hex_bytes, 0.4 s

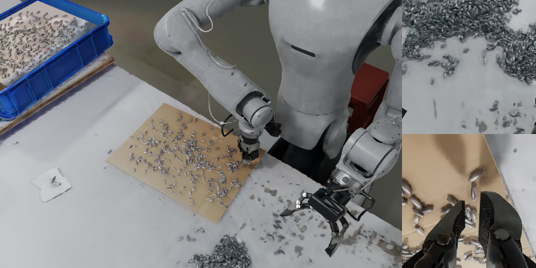R 169 1037 810, 1 100 1, 52 0 -85, 12. L 247 822 417, -58 60 -55, -68 1 73, 121. Camera 1069, 1 75 67, 100 -1 0

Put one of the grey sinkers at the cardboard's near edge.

7D7814899800800800E46800800800800800800000
